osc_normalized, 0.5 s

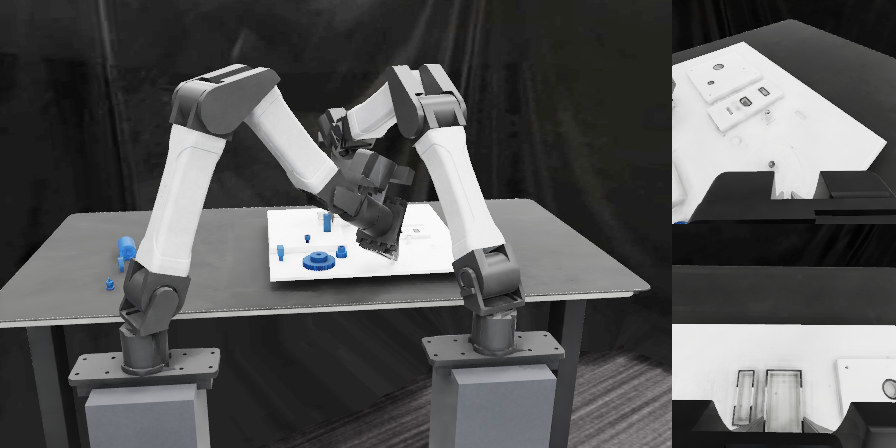R 521 -82 53, 66 0 -75, 1 -100 1, 35. L 294 -153 47, 66 -55 -51, -64 -77 -1, 6. Camera -843 66 496, 94 -9 -32, -10 -100 0

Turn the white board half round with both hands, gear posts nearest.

[0.000, 0.000, 0.000, 0.000, 0.000, 0.000, 0.46, -0.004, -0.006, -0.001, 0.000, 0.000, 0.000, 1.00]
